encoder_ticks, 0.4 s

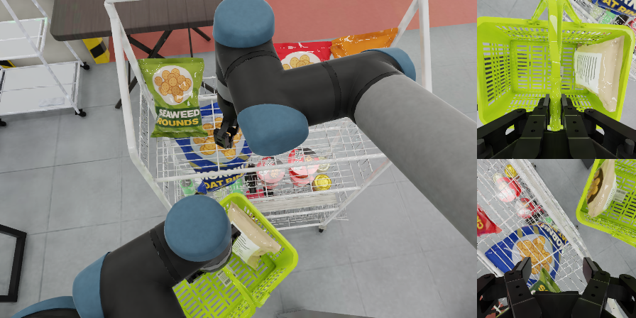R joints -172 -87 110 -116 -89 135, 477 -45 1096, 6 3 -100, -79 61 -3, 64. L joints -247 -109 142 -123 -90 -102, 238 34 1006, 0 0 -100, 59 -81 0, 11. Camera 152 1 1651, 42 -7 -91, -15 -99 1
86,1060,3295,726,1034,3589,64,-757,811,3661,648,1021,882,11

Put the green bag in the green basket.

182,1343,3019,586,958,3380,64,-757,811,3661,648,1021,882,0
